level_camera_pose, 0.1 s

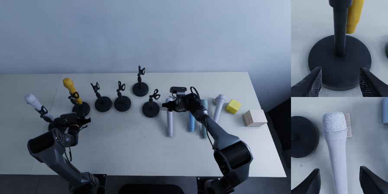R 136 814 381, -14 95 29, 99 15 -1, 51. L -445 915 383, -18 50 84, 98 2 20, 48. Camera 967, -3 87 48, 100 3 0
R534704345486595529599515499051 L389729346482550584598502520048

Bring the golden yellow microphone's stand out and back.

R534704345486595529599514499052 L387731351482551584598502520048
